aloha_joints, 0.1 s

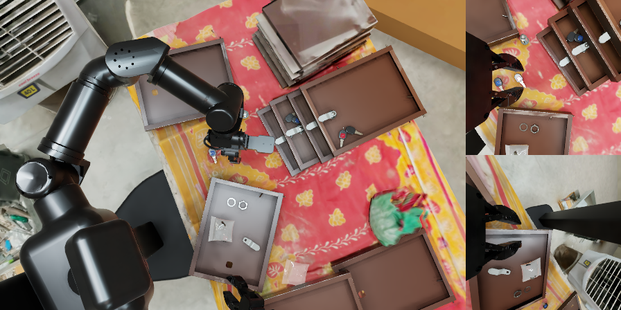R joints -35 -93 72 -118 4 -35 50, 167 -266 52, -27 48 -83, 68 71 19, 44. L joints 87 143 73 -96 129 56 40, 418 106 59, 10 -11 -99, -61 -79 2, 44. Camera 340 6 1229, 5 8 -100, 86 -51 0
[1.519, 2.503, 1.281, -1.674, 2.255, 0.973, 0.699, 0.42, -0.606, -1.626, 1.253, -2.051, 0.063, -0.606, 0.876, 0.42]

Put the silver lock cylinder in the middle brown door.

[1.499, 2.428, 1.302, -1.614, 1.927, 1.071, 0.365, 0.43, -0.606, -1.626, 1.253, -2.051, 0.063, -0.606, 0.876, 0.43]
